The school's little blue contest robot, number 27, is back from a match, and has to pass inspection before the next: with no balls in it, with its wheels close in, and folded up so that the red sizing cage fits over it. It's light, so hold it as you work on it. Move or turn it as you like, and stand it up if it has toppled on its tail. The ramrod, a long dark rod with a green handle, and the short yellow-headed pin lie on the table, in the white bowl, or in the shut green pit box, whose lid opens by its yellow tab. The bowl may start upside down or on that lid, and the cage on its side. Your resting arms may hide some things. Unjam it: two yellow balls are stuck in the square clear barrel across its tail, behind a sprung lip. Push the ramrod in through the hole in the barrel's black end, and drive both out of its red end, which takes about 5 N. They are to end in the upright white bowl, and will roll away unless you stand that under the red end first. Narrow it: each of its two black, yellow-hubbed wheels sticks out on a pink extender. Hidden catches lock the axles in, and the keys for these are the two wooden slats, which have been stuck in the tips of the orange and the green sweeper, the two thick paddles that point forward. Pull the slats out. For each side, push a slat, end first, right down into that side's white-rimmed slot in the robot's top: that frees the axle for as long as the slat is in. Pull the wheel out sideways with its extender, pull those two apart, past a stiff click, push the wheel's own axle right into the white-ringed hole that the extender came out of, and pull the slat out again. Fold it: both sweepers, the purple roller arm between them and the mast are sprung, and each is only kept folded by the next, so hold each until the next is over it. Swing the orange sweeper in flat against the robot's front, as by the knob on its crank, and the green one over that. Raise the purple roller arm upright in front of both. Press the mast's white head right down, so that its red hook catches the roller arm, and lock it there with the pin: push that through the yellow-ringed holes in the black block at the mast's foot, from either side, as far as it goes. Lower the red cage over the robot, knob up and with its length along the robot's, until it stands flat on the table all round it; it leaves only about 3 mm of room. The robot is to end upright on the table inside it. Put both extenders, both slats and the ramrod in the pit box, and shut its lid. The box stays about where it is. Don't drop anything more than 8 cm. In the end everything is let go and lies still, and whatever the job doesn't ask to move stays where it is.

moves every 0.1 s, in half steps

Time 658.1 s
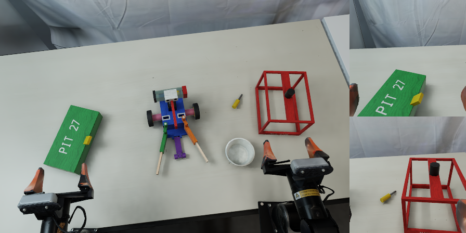C567 R565672304493522597600506506098 L418670286489517598599504511099

L519496511492510501500
L536494521482520502500
L563480545469536508500
L582466564462548511500
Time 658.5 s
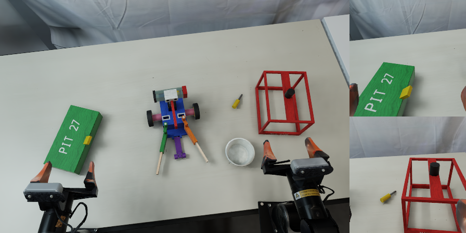C567 R565672304493522597600506506098 L424671290501532595600508497099

L591460585461552519460
L583464586465548521460
L561474569476538517473
L566482580476546517491
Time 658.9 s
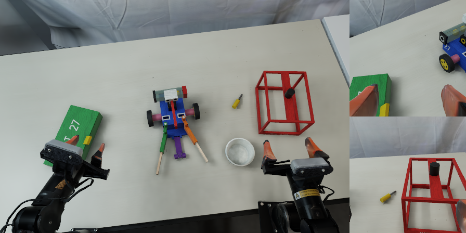C567 R565672304493522597600506506098 L437665303519551584594516469058

L573486601473552521500
L580494624473564523500
L581506632473566521500
L579528630476572517500
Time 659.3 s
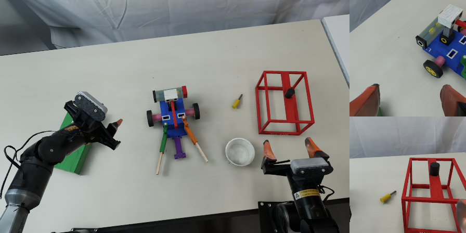C567 R565672304493522597600506506098 L449666324537568564575519436056

L576544625476572511500
L569568614479574503500
L566584606480574497500
L557594582481566493500
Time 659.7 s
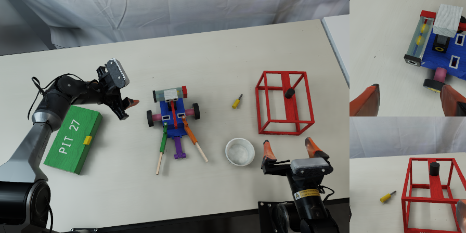C567 R565672304493522597600506506098 L459679345554576536543511410056

L552596564483560490500
L542578536485546488500
L532558520489536488500
L519526509495520491500
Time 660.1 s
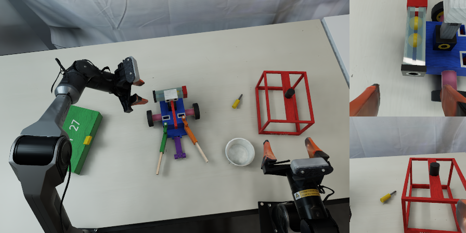C567 R565672304493522597600506506098 L465694352564576514520502402056

L512504502499510494500
L508492499499504494500
L506490499
L506490499
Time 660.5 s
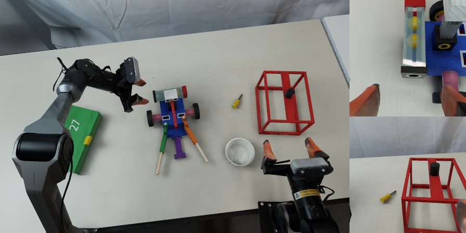C567 R565672304493522597600506506098 L465695352565575513518501402056

L506492499
L504494499
L502496498
hold
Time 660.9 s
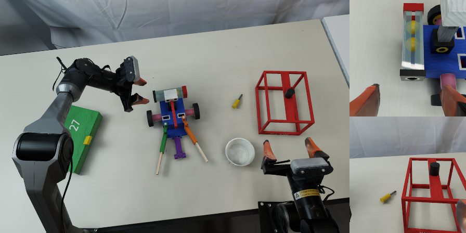C567 R565672304493522597600506506098 L466694352566574512517500401056

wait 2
L508508501
L514516502
L526528503
L535540507500502500500
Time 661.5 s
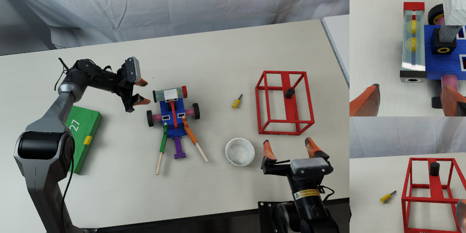C567 R565672304493522597600506506098 L467696352567574511517500401056

L540542505
L538540503498502500500
L529528506
L521518507
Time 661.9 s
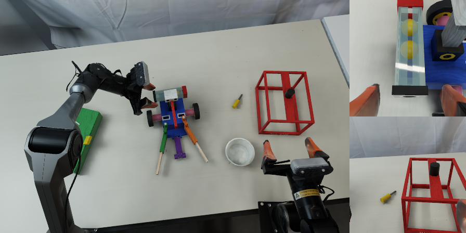C567 R565672304493522597600506506098 L472702352567573509516497401056

L513510506
L509504505
L507502505
L506502503
L506502503
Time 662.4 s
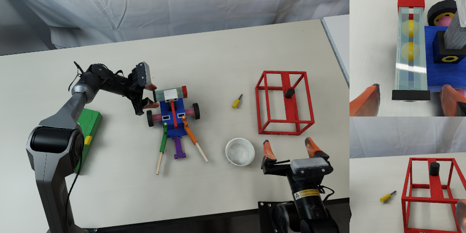C567 R565672304493522597600506506098 L473703353567573509516498401056

L506502503
L504500503
hold
hold
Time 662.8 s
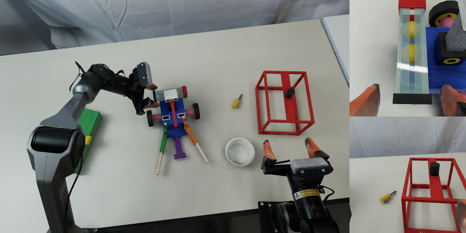C567 R565672304493522597600506506098 L474703353567573510516499401056

L500500500500500498460
L500500500500500498460
L500500500500500500460
L498500500500500500470
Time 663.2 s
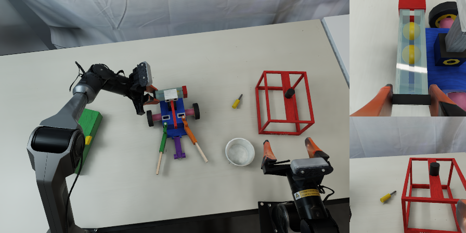C567 R565672304493522597600506506098 L474703353567573510516499401031

L498502500500498500470
L500502500500500500470
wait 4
L506502489500496500490
L513502480500492500490
L526502457498488500490
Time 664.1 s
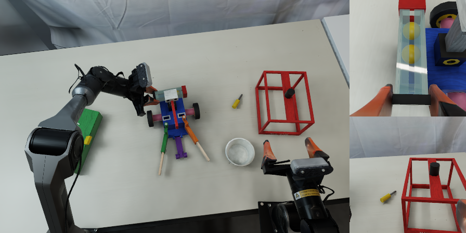C567 R565672304493522597600506506098 L474703352567573513521499402031

L540502441498488500490
L552504428498488500490
L557504421498488498490
L554504427498490498490
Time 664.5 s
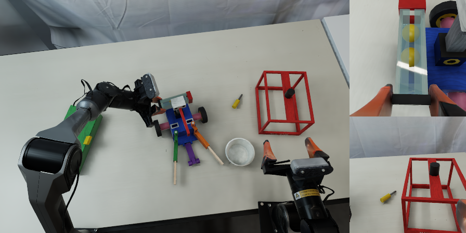C567 R565672304493522597600506506098 L480703343565573521532500405031

L548502432498492498490
L537502447
L530502456498498500490
L522502469
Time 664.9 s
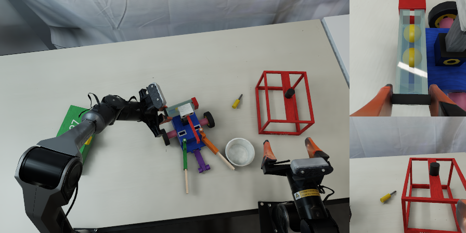C567 R565672304493522597600506506098 L484703337564573526538500407031

L517502476
L515502482498506500490
L512502483498508500490
L512502483498508500490
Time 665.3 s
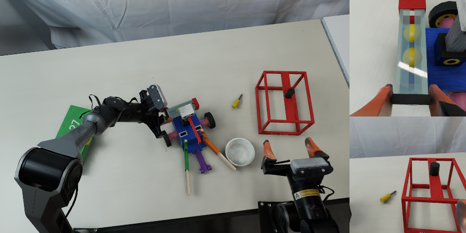C567 R565672304493522597600506506098 L484703336563573526538500408031

L512502483498508500490
L512502483498506500490
L510500485498506500490
L506502489
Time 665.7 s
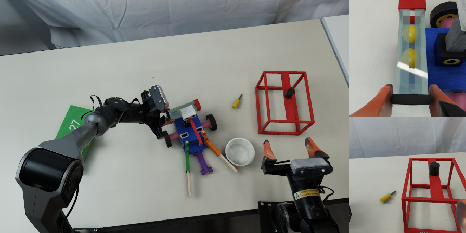C567 R565672304493522597600506506098 L486703335564573525537499407031

L503502492
L501500494
L501500494
L501500494
L501500494
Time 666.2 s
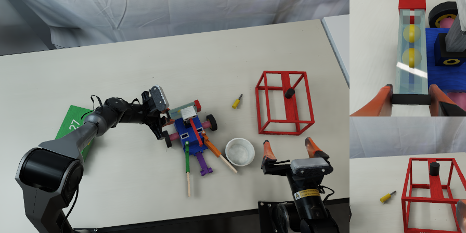C567 R565672304493522597600506506098 L486703335564573524536499407031

hold
hold
hold
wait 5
R498510502487500504500 L500500500500500500524
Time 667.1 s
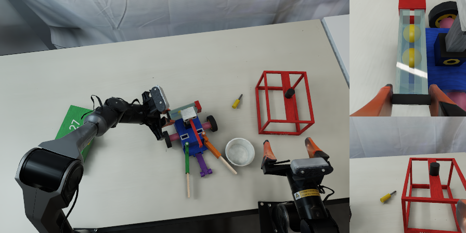C567 R565673304493523597600506506098 L486703334564573523535499406033

R493522505475500509500 L500500500500500500524
R487538506456500514500 L498500502500500500519
R481548508441500518500 L494498513504496501500
R475556505433502521460 L482486514504494501500
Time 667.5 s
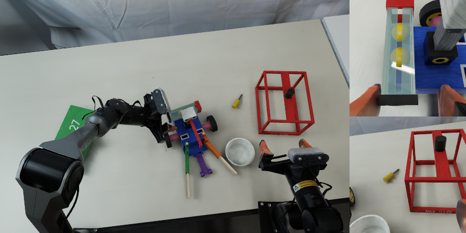C567 R563679305491547588599514503091 L487704332565573520533497406053

R473560502431504521460 L474476511504494501500
R472562498429506521460 L465464503504494501500
R472562496429508519472 L458458498
R471562492427510516485 L460462495
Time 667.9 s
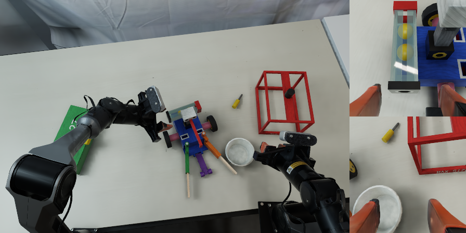C567 R559690304486577562597524492039 L483698331565573522534499406053

R469564490427510514500 L466468495
R470560486434510513500 L478480499
R472554484440510510500 L488488502
R478540485453508508500 L491494505
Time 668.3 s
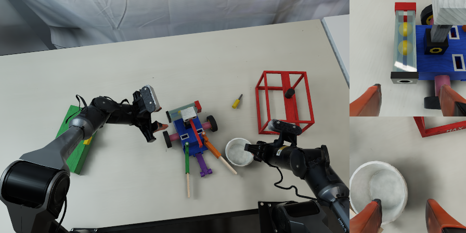C567 R554699303483594531594524478037 L480696330565573522534499406053

R483530488463508505500 L493496505
R489518492477504503500 L493496507
R493508495488502502500 L493496507
R497502496494502501500 L495496505
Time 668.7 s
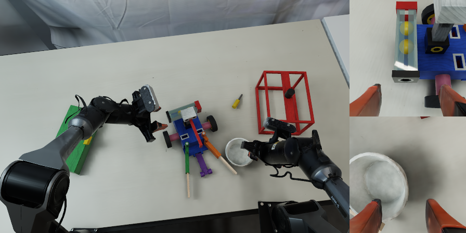C567 R553703301483597519594522473037 L479696330565573522534499406053

R499502496 L497496506
R498502498 L497498504
hold
hold
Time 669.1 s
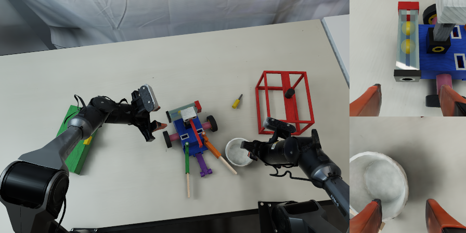C567 R553703301483597518593522472037 L479695331565573523535499406053

hold
hold
R498510502
R496518503
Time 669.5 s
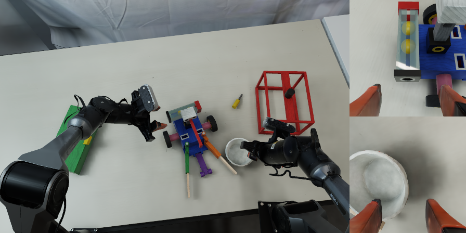C567 R553703301482597517593522472037 L479695331565573523535499406053

R495534509
R494548511
R494550511
R494546511
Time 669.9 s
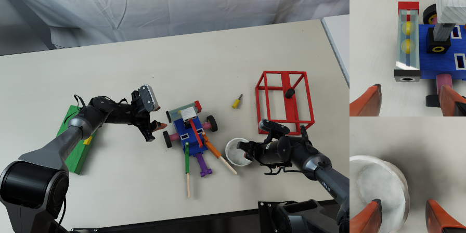C567 R551710302482597516593522470037 L479695331565573523535499406053

R497534510
R499528508
R501516504
R502510502
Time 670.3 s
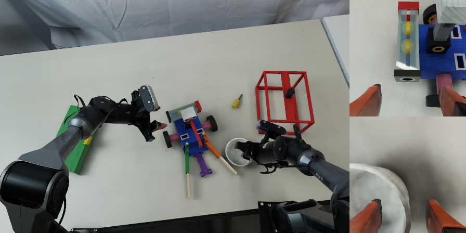C567 R551714304482597517593522470036 L479695331565573523535499406053

R502506498
R502504498
R502504498
R503504496
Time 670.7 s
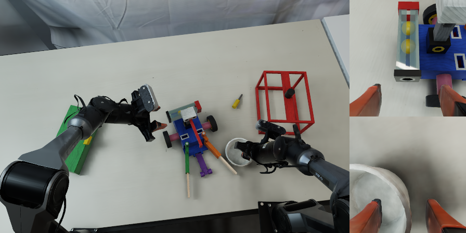C567 R551714304482597517593522471036 L479695331565573523535499406053

R502502498
hold
hold
R502500500500498500464
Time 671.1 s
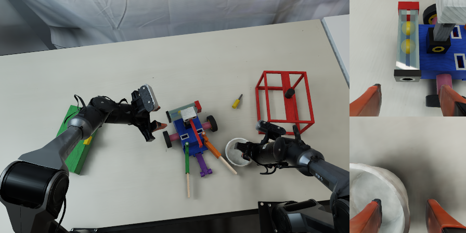C567 R551714304482597518593522471029 L479695331565573523535499406053

R502500500500498500464
R500500500500500500480
hold
hold
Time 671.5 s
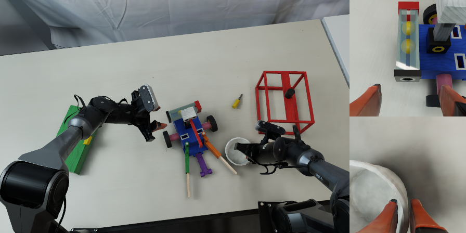C567 R551714304482597518594522473005 L479695331565573523535499406053

hold
hold
hold
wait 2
R500482500
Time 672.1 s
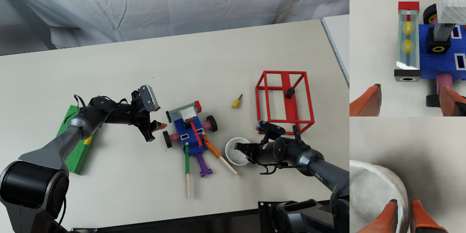C567 R551714304482597518593522472005 L479695331564573523535499406053

R500464500
R496446503502498502496
R490438511504496503496
R470406530507490505496
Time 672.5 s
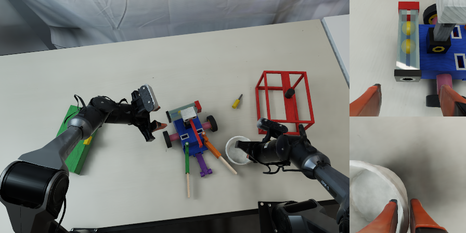C567 R550707303481597516593523472005 L479695331564573523535499406053

R449376546511486508496
R442354557511486508496
R444348559511488508496
R456360573508494503496
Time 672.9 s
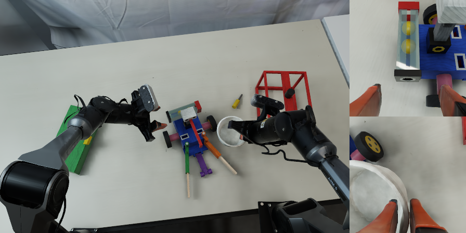C567 R540685314475595520594529479005 L479695331564573523535499406053

R464374588506500501496
R475420608501508496496
R484458619499512494496
R489512628497514494496
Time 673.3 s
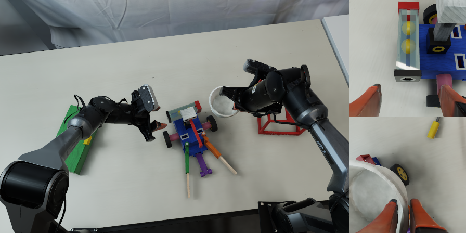C567 R535674332478595520593527476005 L479695331564573523535499406053

R493550630499514494496
R492588616499512496496
R490608604502508498496
R480620570504502499496
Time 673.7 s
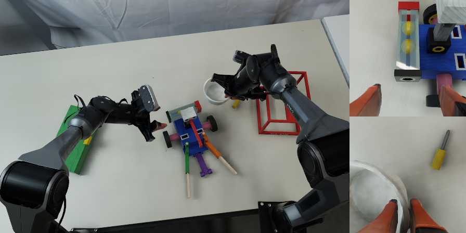C567 R533693348482597516592522469005 L479695331564573523535499406053

R474624545504496499496
R478598525506494501496
R484574514506494501496
R488542511508496503496
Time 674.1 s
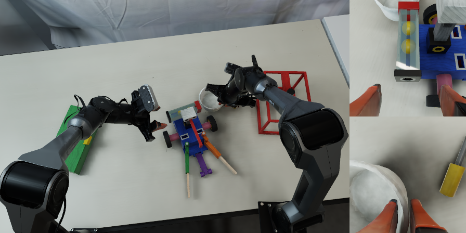C567 R531711350484598515593520470005 L479695331564573523535499406053

R490524511508498503496
R487510506508498503496
R484504502506498503496
R477500493
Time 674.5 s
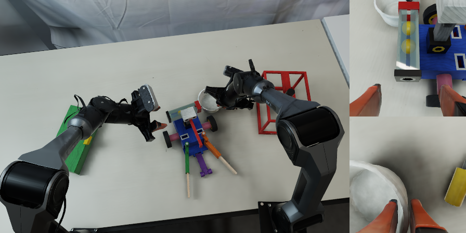C567 R530714350483597517593522470005 L479695331564573523535499406053

R472500482
R473500478
R479500477
R488500484
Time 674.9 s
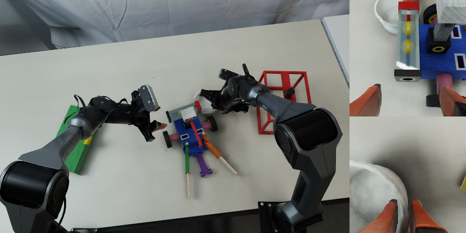C567 R526715348482597518593523470005 L479695331564573523535499406053

R495500491
R499500494
R499500494
R499500494
R499500494
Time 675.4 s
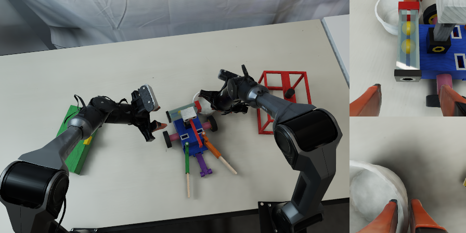C567 R525715347482597518593523470005 L479695331564573523535499406053

R499500496
hold
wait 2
R502500498500500498522 L480500501498492512500
R502500498500500500522 L457500502495482522500
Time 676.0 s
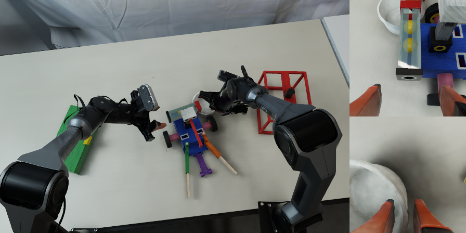C567 R525715346482597517593522471018 L478695331562575524537499407053

R502498500500500500514 L421498503495468538500
R499494506 L397496502498456548500
R502476502 L383490496503448551483
R506456497 L378490490507442551483
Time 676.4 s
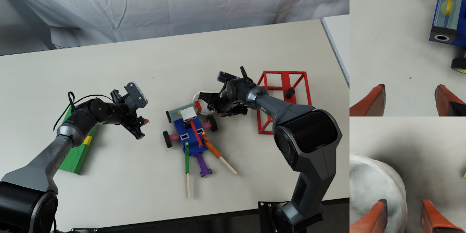C567 R525714346482597517593522472026 L461692332534587536557511419042

R509446495 L384494476509442550491
R510444497 L387496467512442548500
R510462501 L393510453514442548500
R507478507 L396520446514442548500
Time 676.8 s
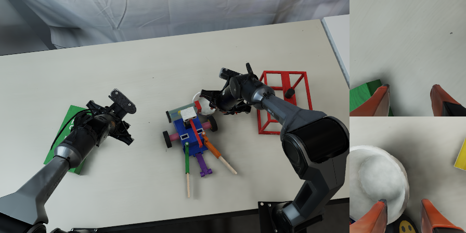C567 R526707344482597517593522472026 L443692326496588547574534442037

R505490507 L403532441513442550500
R503492508 L405538439513442552500
R503492508 L418532447515448551500
R503492508 L428528452516454549500
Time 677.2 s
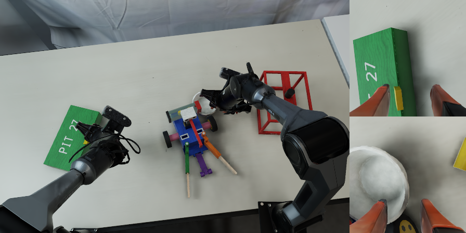C567 R526707344482597517593522472026 L430697316459579546576558469037

R503494506 L446520464512466542500
R501496504 L459512472510476534500
L474506484505488523500
L483502490502496514500
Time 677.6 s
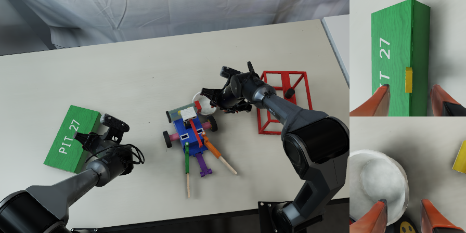C567 R526706345482597517593523471026 L425698312442569543570569483037

L489502494499500510500
L491502495499500508500
L491502495499500508500
L491502495499500508500
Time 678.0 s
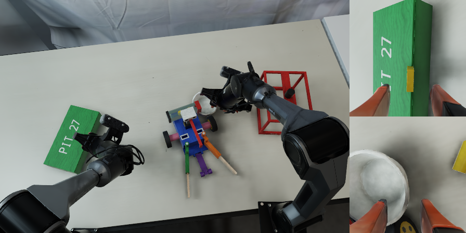C567 R526706345482597517593523471026 L424698312441568543569570483037

L493502495499502508500
L496502497
hold
hold
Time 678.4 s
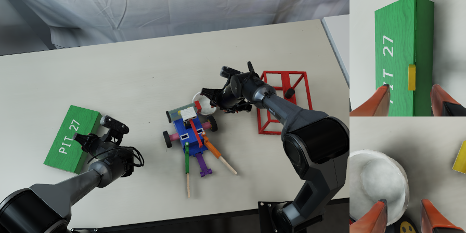C567 R526706345482597517593523471026 L424699312439567543567572482037

hold
hold
L491512507
L482522514
L470538524
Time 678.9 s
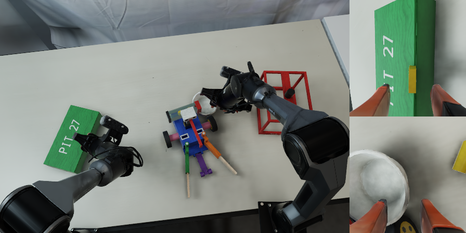C567 R526706345482597517593523471026 L422701313438566543566573482037

L461548531500500498500
L472538525
L488522517
L497508508
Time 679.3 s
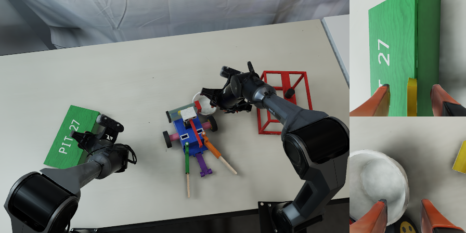C567 R526706345482597517593523471026 L417706316438565543565574482037

L497502504501500494500
L493480505501504480500
L489458507502508468500
L474426513503514450500
